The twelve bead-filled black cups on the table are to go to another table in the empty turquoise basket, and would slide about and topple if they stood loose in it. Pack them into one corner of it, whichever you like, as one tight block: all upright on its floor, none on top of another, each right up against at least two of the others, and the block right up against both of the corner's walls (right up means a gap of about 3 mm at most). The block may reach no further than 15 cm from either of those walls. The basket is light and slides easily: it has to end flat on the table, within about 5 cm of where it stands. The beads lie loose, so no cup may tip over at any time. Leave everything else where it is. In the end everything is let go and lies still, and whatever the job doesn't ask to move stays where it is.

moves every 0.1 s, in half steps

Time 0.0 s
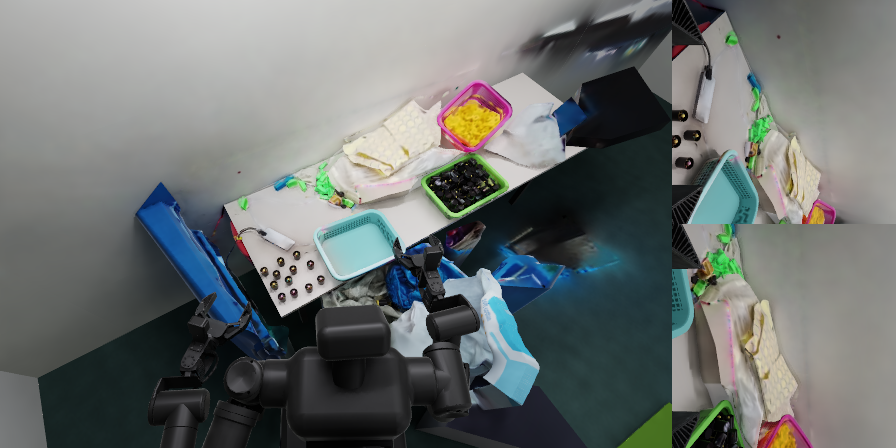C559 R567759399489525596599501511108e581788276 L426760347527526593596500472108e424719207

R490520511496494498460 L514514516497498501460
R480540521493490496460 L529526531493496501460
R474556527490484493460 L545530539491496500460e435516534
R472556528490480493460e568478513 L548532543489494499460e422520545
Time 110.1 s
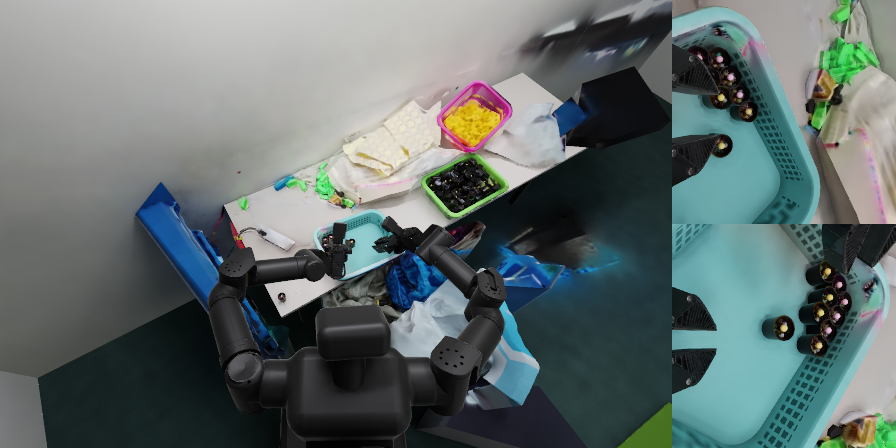C559 R544830423445579528545500589016e607746330 L507815419509571570599499488037e427740343

L448502453496480498500
L449504451496480498500
R480514503 L449504451496478498500
R462528507 L446504452496478498500
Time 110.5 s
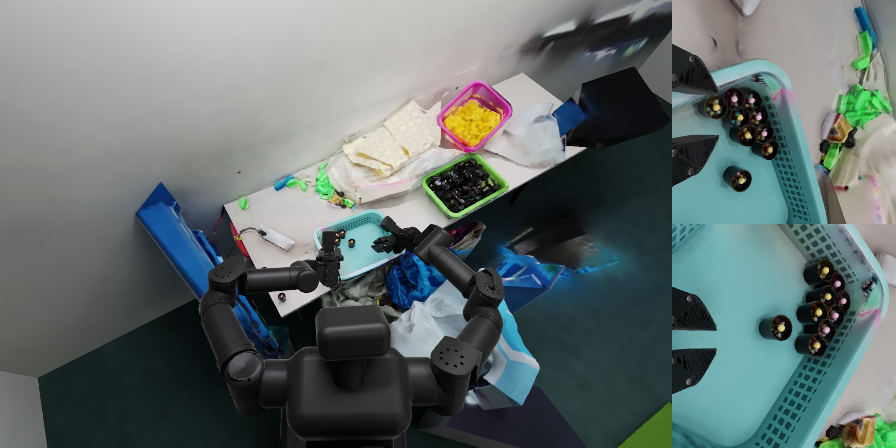C559 R541831424445578529545500589017e605747331 L495815410498572569600499504037e420743339

R449540507 L448504453496478498500
R450542510 L448504453496478498500
R451536511 L448502453496478498500
R455530513 L446502452496476498500
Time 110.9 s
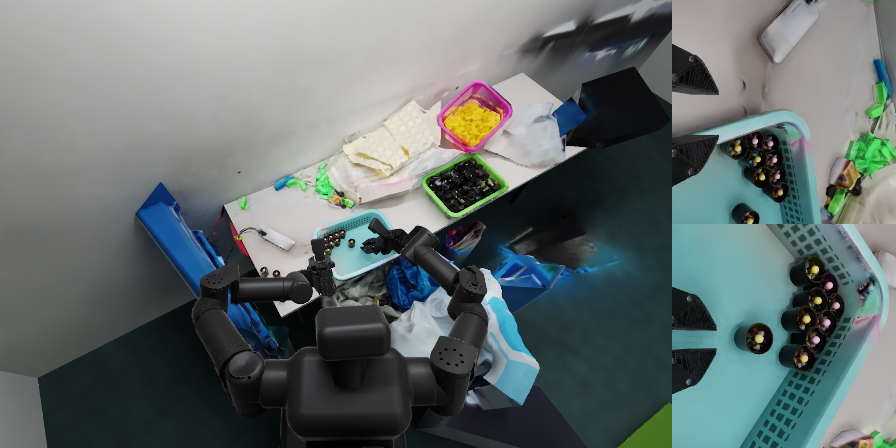C559 R531838426444578528545500589017e596751334 L484815401487574566598498521037e414745334

R466524514 L448502453496476498500e480496487
R471518512 L449504451494476499500e481494490
R477510510 L445504453496478500500
R478504511 L445504453496478498500
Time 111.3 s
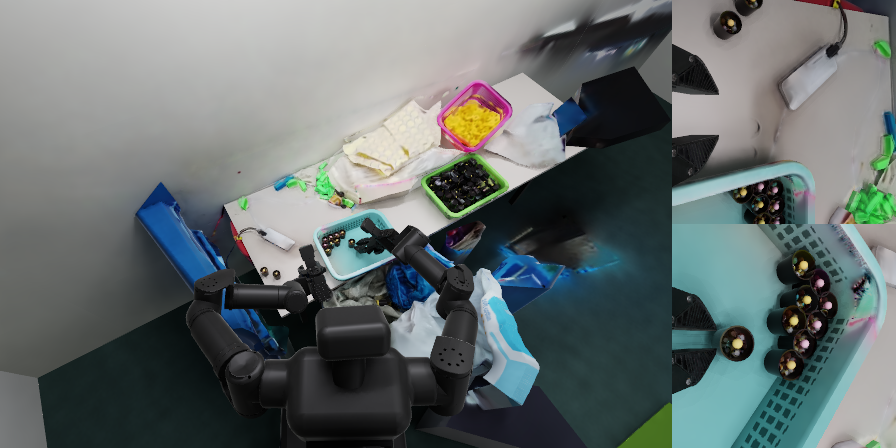C559 R524841428445578528545500589017e588752337 L473815392477576561592498538037e411744332

R478500516 L445506449496478500500
R476500517 L445502453496480500500
R474498516 L444496460498484504500
R476500515 L444502455497482501500e515442528
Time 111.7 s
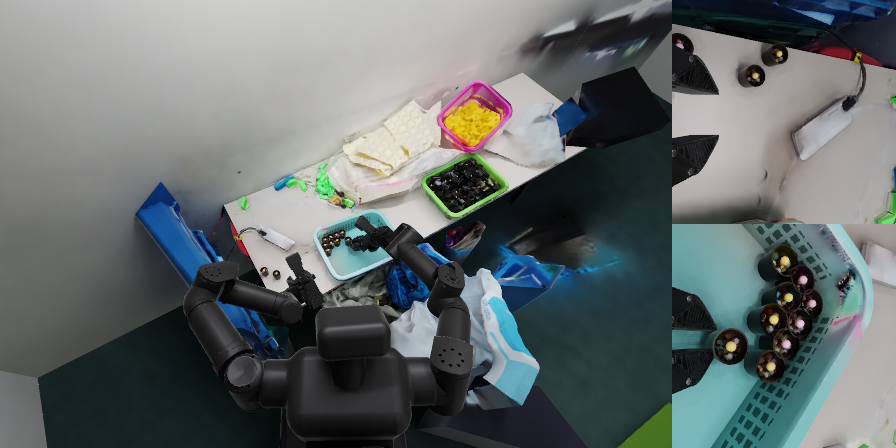C559 R519841431445578528545500589017e582752339 L462816382469578554585498552037e411733337

R479500514 L446508456499486502500
R483500511 L446514456497486501500
R492498507 L467512472497492501500e509482509
R500500504 L474518477497492501500e516488513
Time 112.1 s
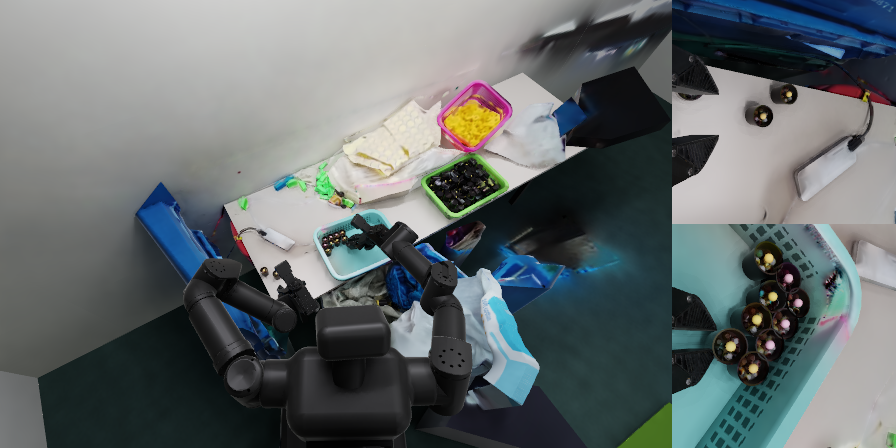C559 R516841432445578528545500589017e577752340 L454818375464578550580499560037e412729339

R504500502 L474522480499494502500
R504500502 L470526475497494501500
L483518484
L489518490e524494515
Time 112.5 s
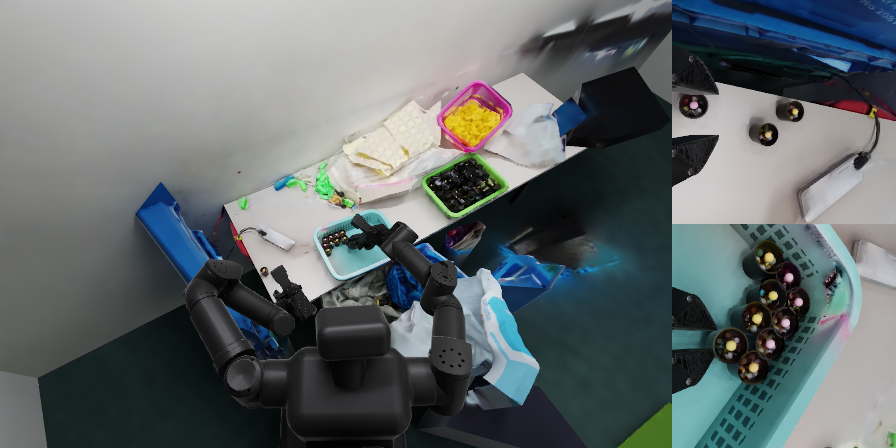C559 R516841433445578528545500589017e577752340 L450822372462579548578499562037e413729339

L494522495500498500500e532494521
L494518495
L493516496
L494516495
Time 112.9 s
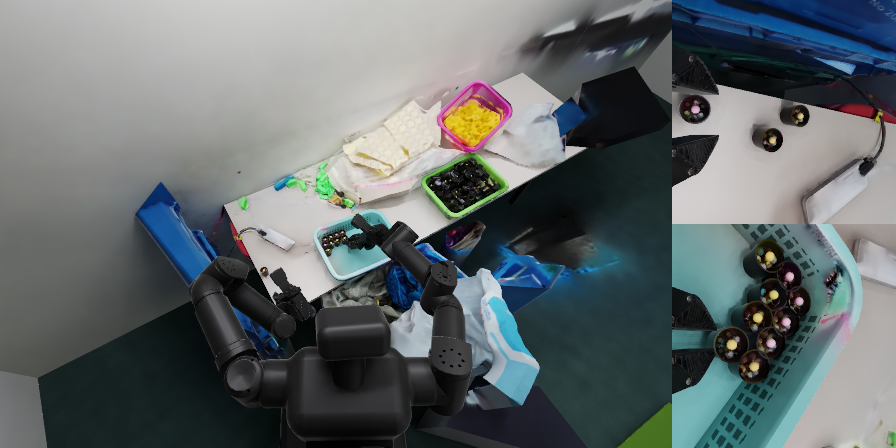C559 R516841433445578528545500589017e577752340 L449826371462579548578500563037e416729342

L496514495e516504508
L497514494e519502510
L497512496500498500500
L497510496
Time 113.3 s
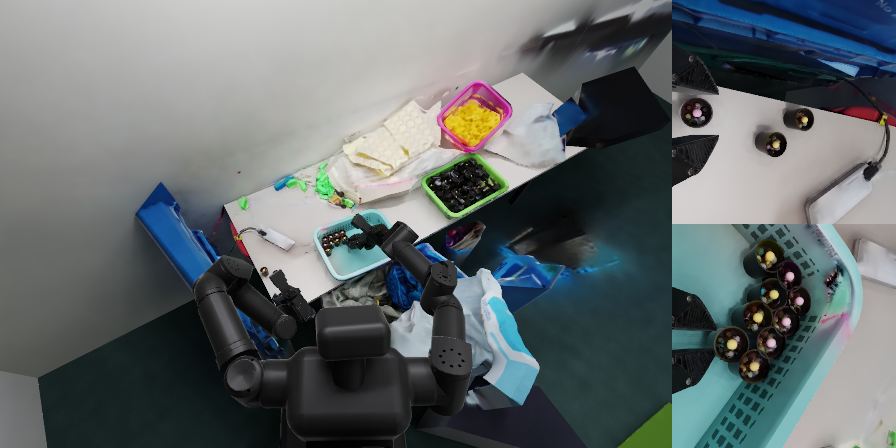C559 R516841433445578528545500589017e577752340 L448828371461579548577500563037e418729342

L499506497
hold
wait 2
R498500499 L500518500
R496500500 L500536500
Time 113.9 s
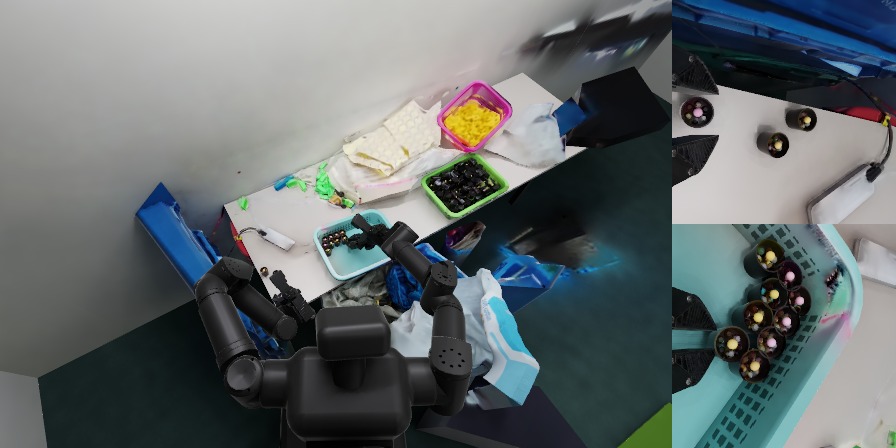C559 R516841433445579528545500589017e577752340 L448831371461579548577499564037e419732342

R493500501 L499542497
R491500500 L500538496
R491500500 L499532497
R493500501 L499528497
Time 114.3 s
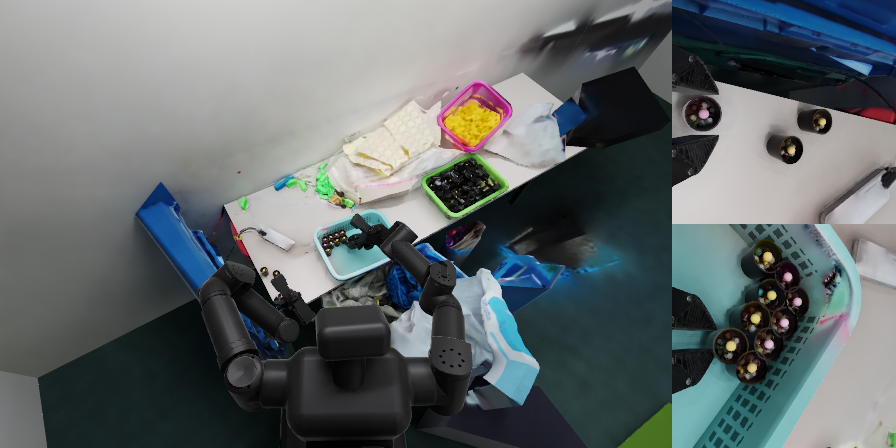C559 R515841433445579528545500589017e576752340 L448838371461579548577499564037e420737341

R493500501 L501522498
R493500501 L501518498
R494500499 L501510498500502500482
R496498500 L501504498500502500482
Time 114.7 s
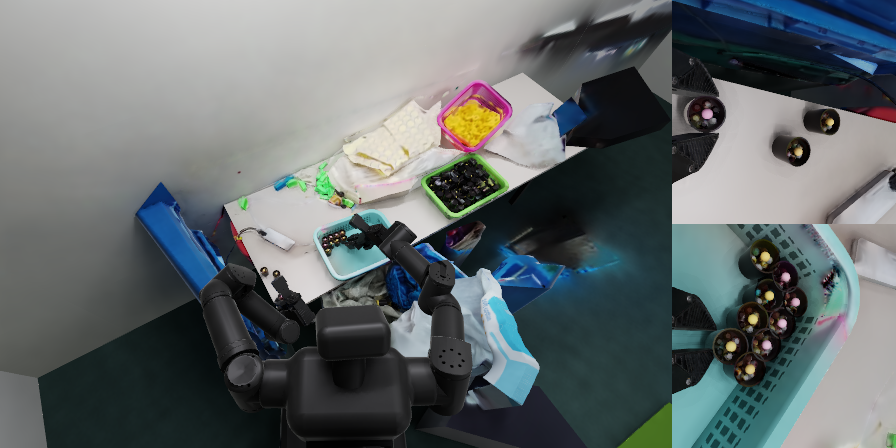C559 R515841433445579528545500589017e575752341 L448840370461579548577499564033e420739341

R496498500 L501502498499500502486
R496500500 L499502497499500502493
R496500500 L499502497500500500493
L499500497500500500493
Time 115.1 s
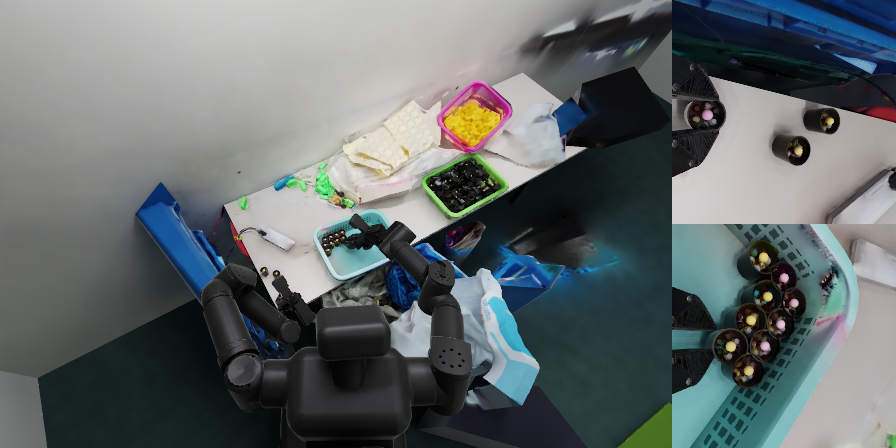C559 R514841433445579528545500589017e576752340 L448840371461579548577499564026e420739341

R519488494499496502500 L499474497
R538478488500492500500 L498450499
R553482489500486500500 L503430511
R549490488500480500500 L507424513
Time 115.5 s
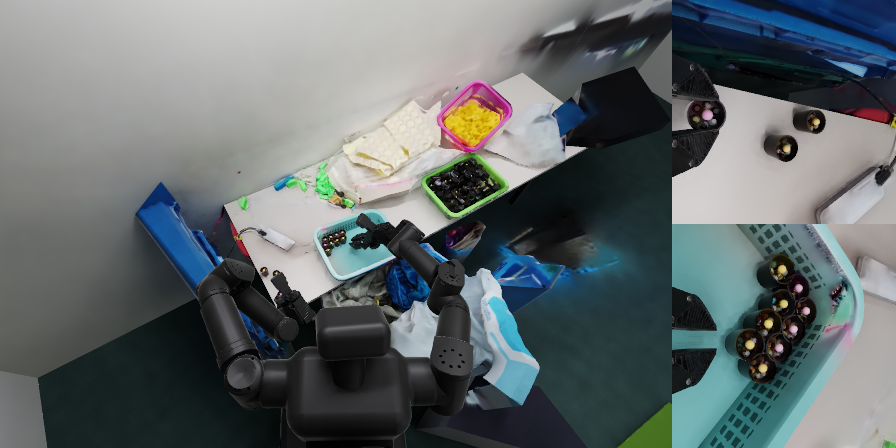C559 R521838430442578523537500593017e582751340 L449831370461579547577500563026e419732342

R545498492501482498500 L509434514
R554500492501484498500 L517438520503506499490
R557500489500484500500 L525438526502508501490e509438514
R547504496498490499500 L519452524e513448514
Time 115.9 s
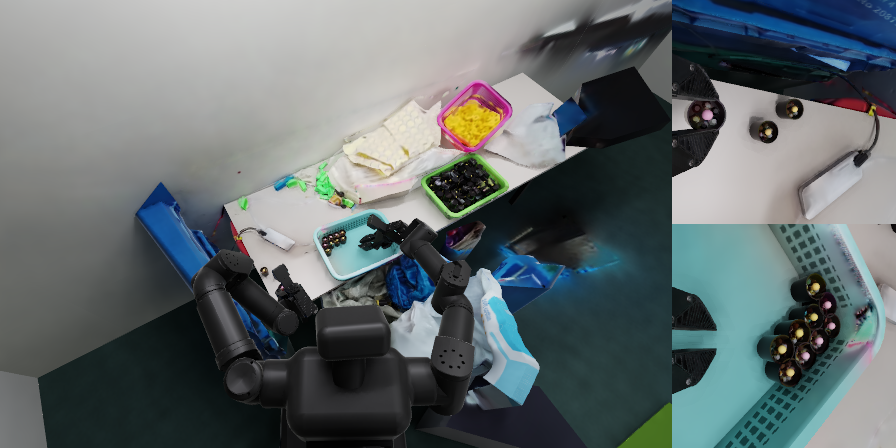C559 R531838428440578516526500597017e585750340 L452820373462579548579501561026e419722344

R522504500 L533460531503508499504
L540464537501510498500
L552466547504512497490
L553474550503512499490e533466515
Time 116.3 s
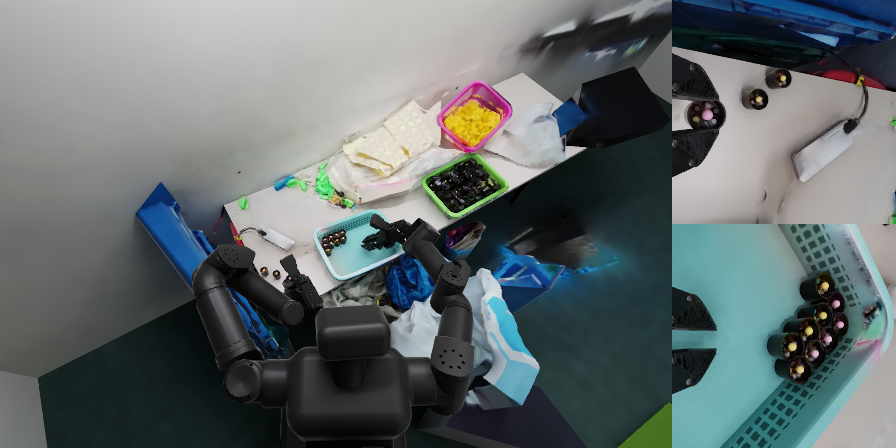C559 R532838428440578515525500597017e584750340 L460814379466579551583500555026e422717346

L555486549503514499504e541470517
L557486555503514499500
L553492550502512501490
L555492551503514499490
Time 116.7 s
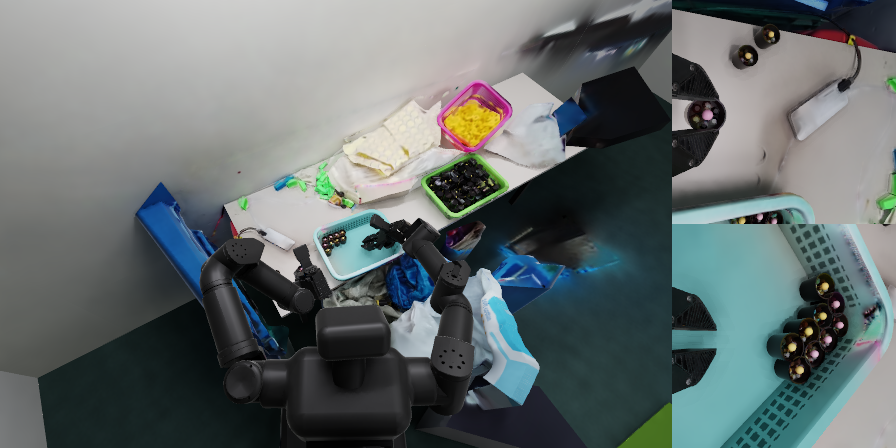C559 R532838428440578515525500597017e584750340 L471813389472579554589500546026e428713348

L555494549503516499504
L553494550503514499500
L555496549500514500490
L554496548500514500490
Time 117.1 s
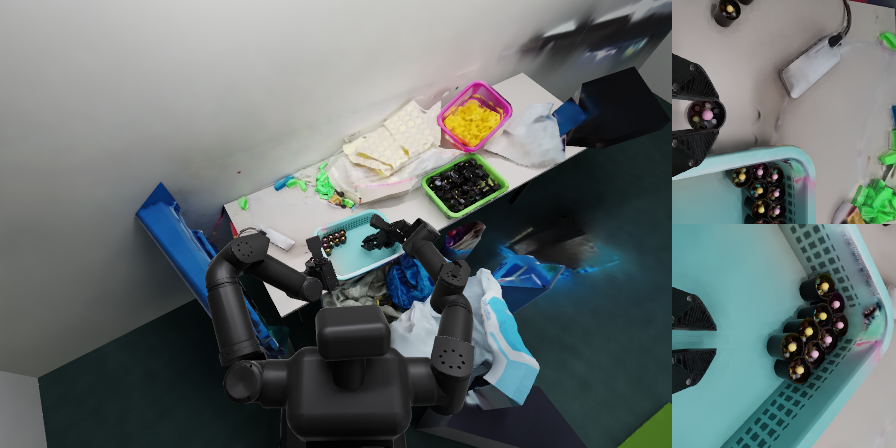C559 R532838428440578515525500597017e584750340 L480813397477579557593500537026e432713350

L555494549503514499490
L554494548503514499504
L554496548500514500500
L554496548500512500490e521516504
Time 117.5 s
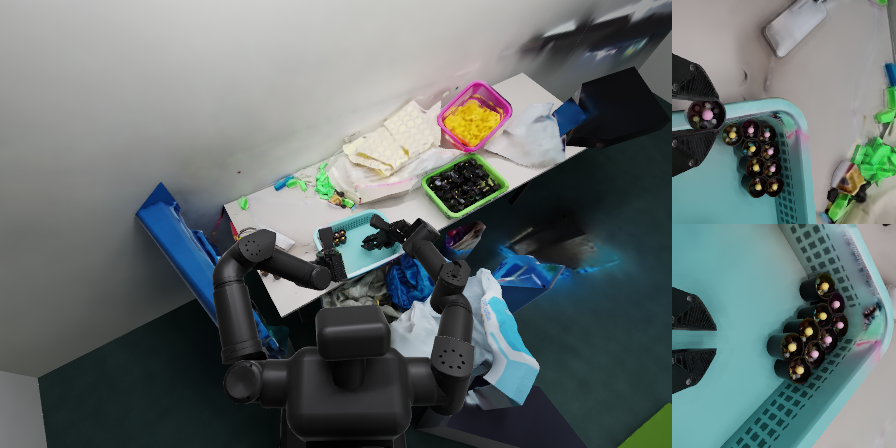C559 R532838428440578515525500597017e584750340 L493813407484579559597500525026e438713351

L554500548503512499490e521526504
L553508546501510498490
L554516544501510498504
L551520545503510499500
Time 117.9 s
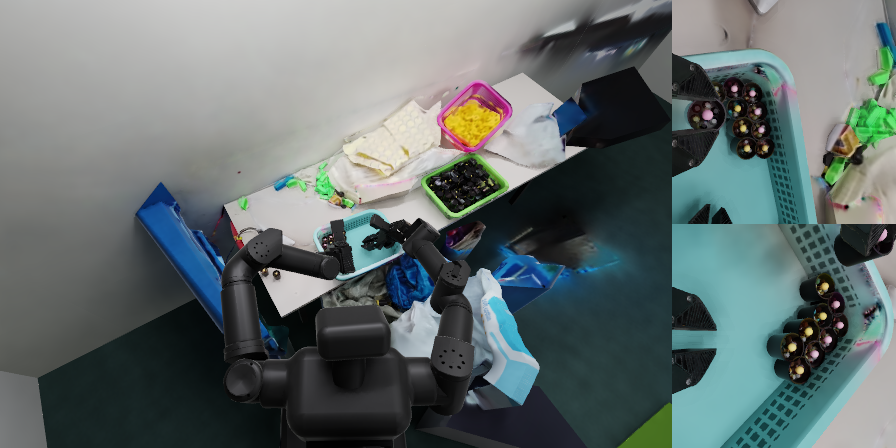C559 R532838428440578515525500597017e584750340 L503815416490579561599499517026e444718352

L527514526502504501490e513534500
L518520518500502500490e506542497
L518532518498504499504
L519532519
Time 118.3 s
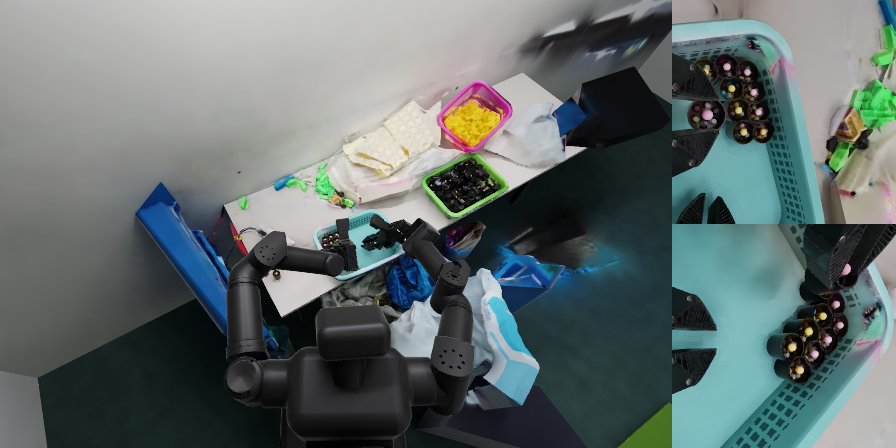C559 R532838428440578515525500597017e584750340 L508821420492579561599500514026e447724352

L514516512502502501490
L504516505e498532495
L503518504500500500504e492536494
L501522503
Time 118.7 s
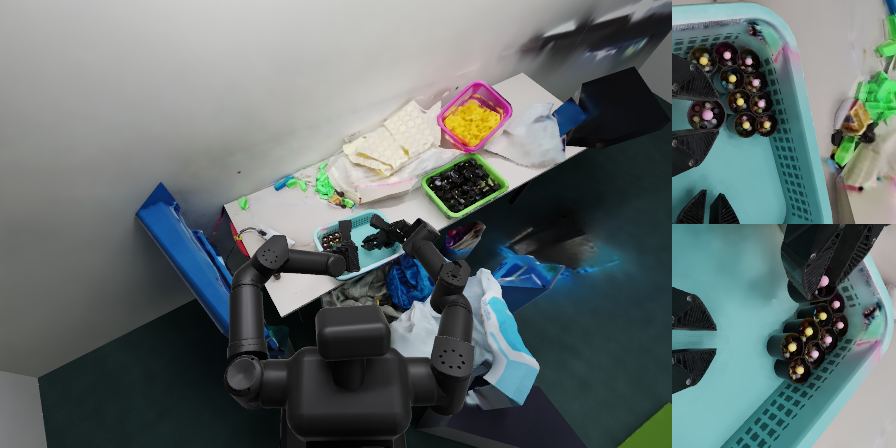C559 R532838428440578515525500597017e584750340 L509825421492579561599500513026e448730351

L502514505501500498490
L504510505
L503512504502500501504
L503512504e499528493
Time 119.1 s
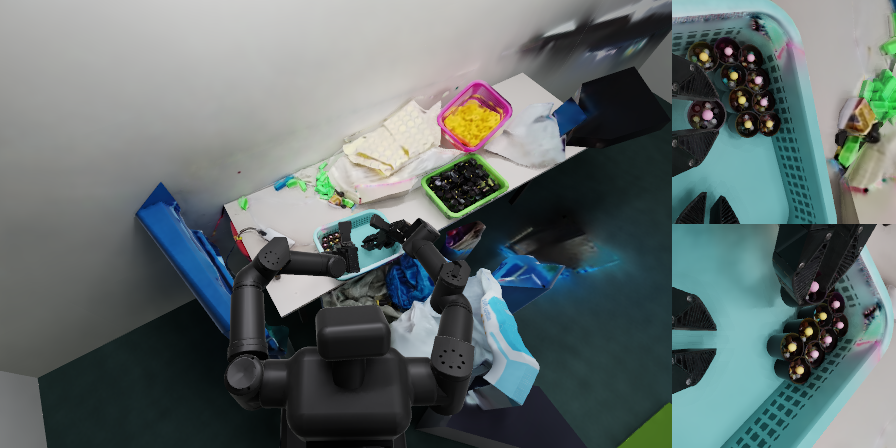C559 R532838428440578515525500597017e584750340 L510827421492579561599500512026e449732350

L503510504500500500490e495530493
L499510502
L497502505501498498504
L498498504
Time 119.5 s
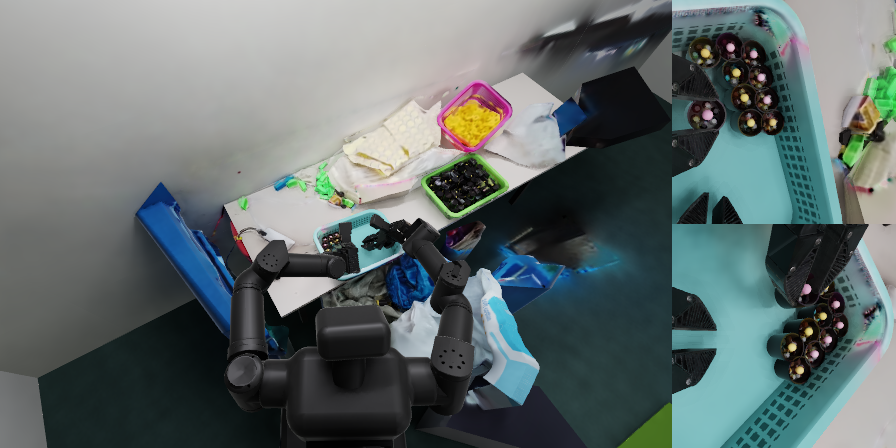C559 R532838428440578515525500597017e584750340 L510829421493579561599500512026e448736349

L498496504502498501490
L501496503
L503496504502500501504
hold
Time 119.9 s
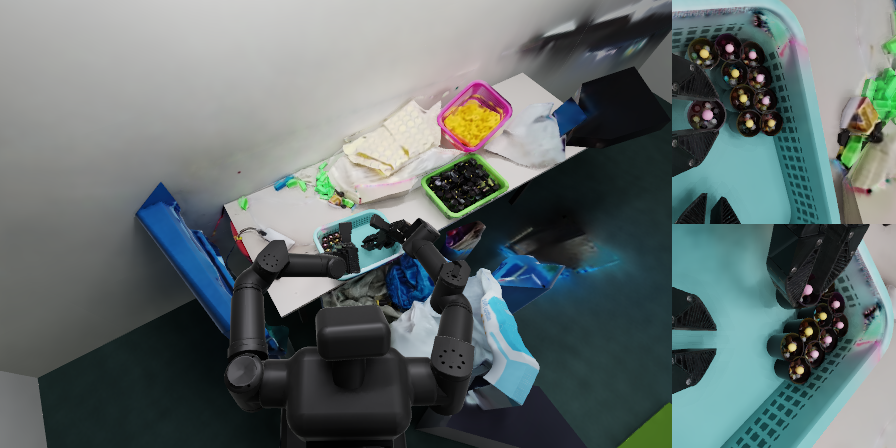C559 R532838428440578515525500597017e584750340 L510829422492579561599500513026e449736349

L499498502500500500490
hold
L500518500500500500504
L500538500
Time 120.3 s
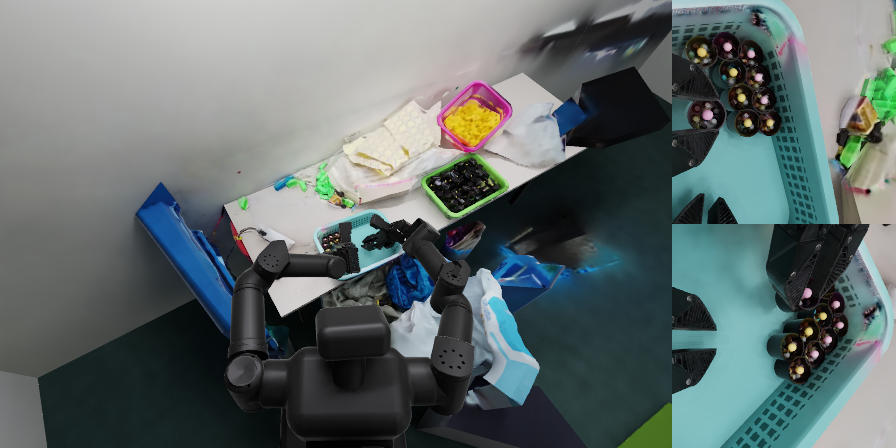C559 R532838428440578515525500597017e584750340 L510831422492578562599500513026e449737349

L499546497500500500490
L497542496
L498530499500500500504e502534488
L499524497e499532488
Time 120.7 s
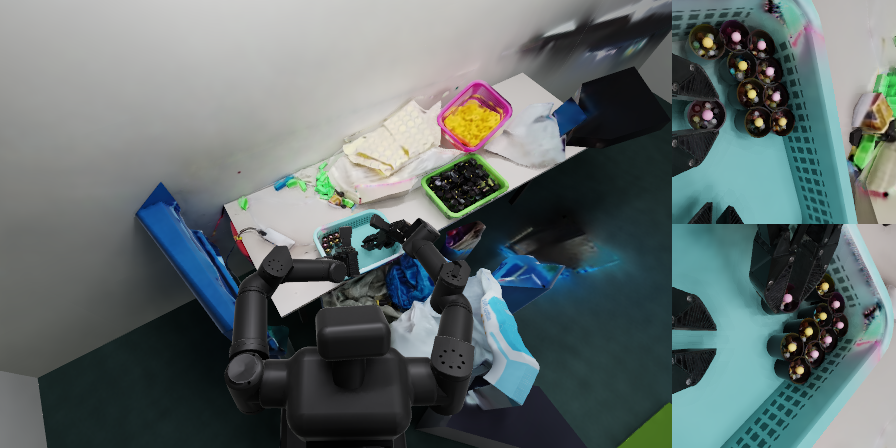C559 R532838428440578515525500597017e584750340 L510837422493578562599500512026e451742347

L497516496498498499514
L496508498497498501512
L499498497500500500510
L501496494e489510494
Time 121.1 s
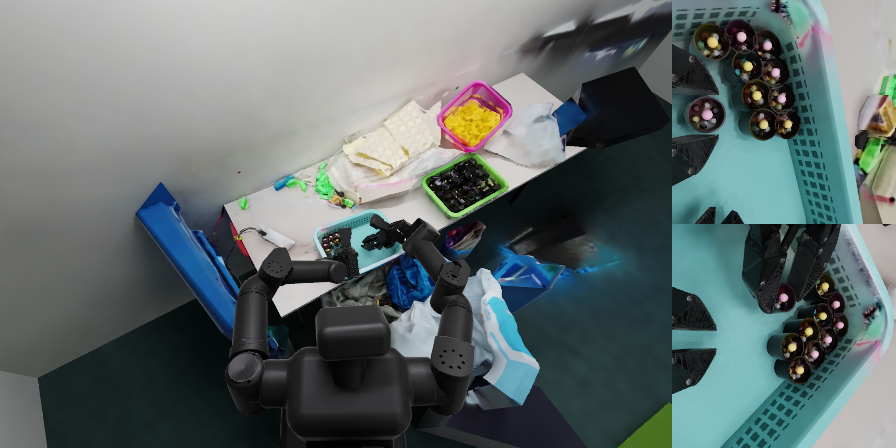C559 R532838428440578515525500597017e584750340 L510838422492578562599500513037e450744347

L500470491e476500499
L500448487
L504428493
L499424497500498500500
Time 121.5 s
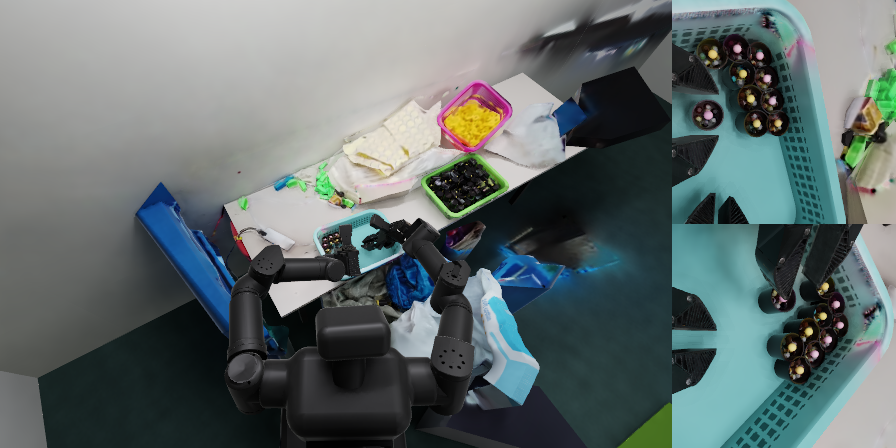C559 R532838428440578515525500597017e584750340 L510828420492578561599500513037e445741347

L496436498
L480448492501496498500
L455458483500492500500e446490495
L438470481502490501500e438496488
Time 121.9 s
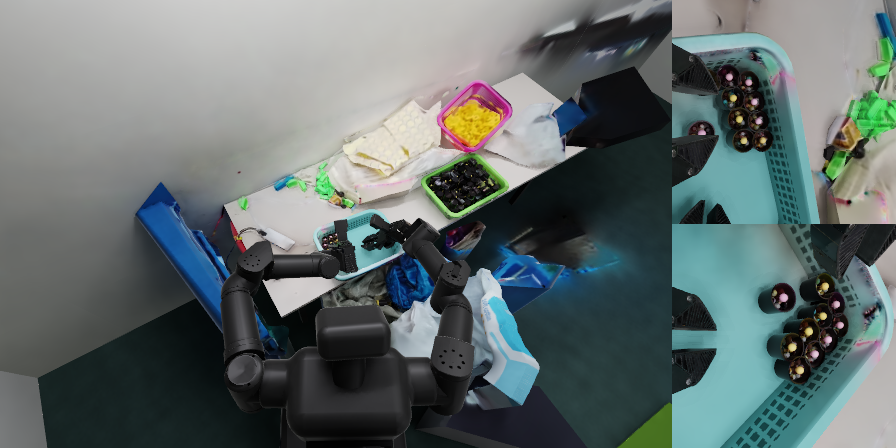C559 R532838428440578515525500597017e584750340 L504818418489578562598500518037e437736348

L438482476501492498500
R484502487 L433494472500490500500
R468504474 L431496473502488501500
R454508462 L433500472502488501500
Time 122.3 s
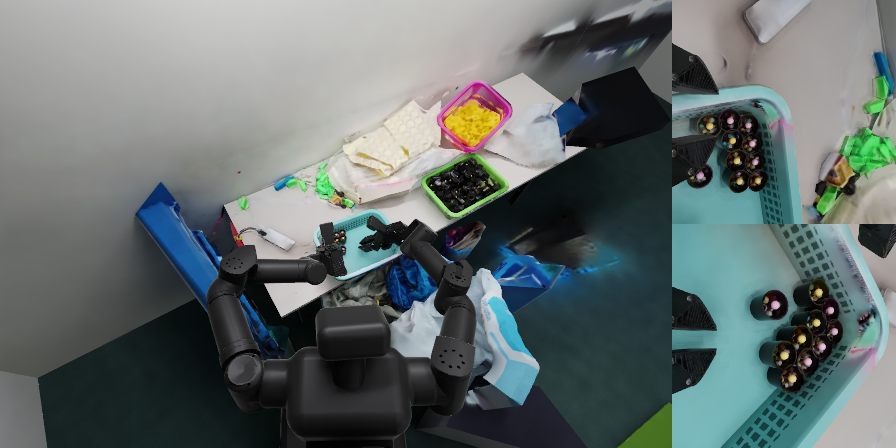C559 R528838426440579516525500597017e587750339 L490815413484577562597500525037e427736345

R452512462 L430504470500488500500
R455512470 L432504471500488500500e458486485
R457512478 L432504471501488503500e460482486
R463512489 L431502473501488503500
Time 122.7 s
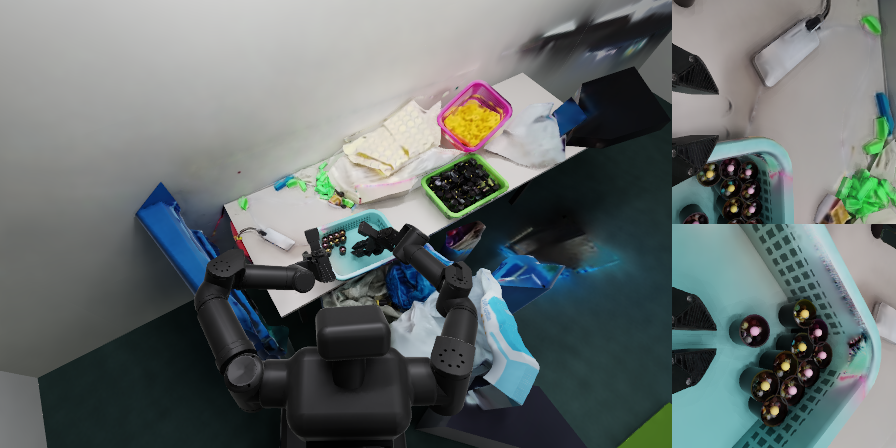C559 R520840421440579516525500597017e588751338 L477816408478576561594500534037e418734341

R463510494 L429502472502488501500
R470508500 L429502472502488501500
R476506503 L430504470500488500500
R473504504 L432506471500488500500e465484480
